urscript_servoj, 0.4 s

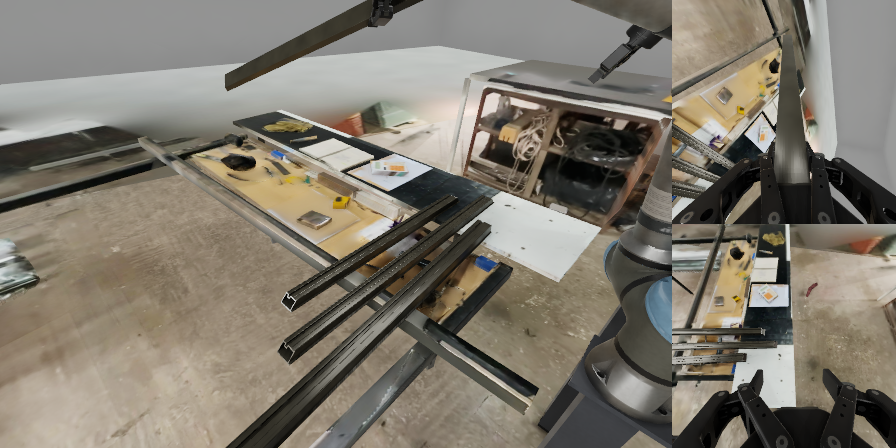R joints -73 -54 -110 -79 84 15, 368 -308 500, 48 2 -88, 1 -100 -1, 88. L joints -62 -99 -63 -75 46 -38, 708 261 669, 68 -43 -60, 46 -39 80, 45. Camera 125 914 711, 60 -56 -57, -68 -73 0
servoj([-1.2798, -0.9346, -1.9284, -1.3807, 1.4664, 0.2573]) # right
rq_move(0) # right
servoj([-1.0889, -1.7318, -1.1053, -1.3175, 0.7961, -0.6655]) # left
rq_move(125) # left

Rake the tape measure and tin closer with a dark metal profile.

servoj([-1.2027, -1.8135, -1.2392, -1.0673, 1.0221, -0.7309]) # left
rq_move(242) # left
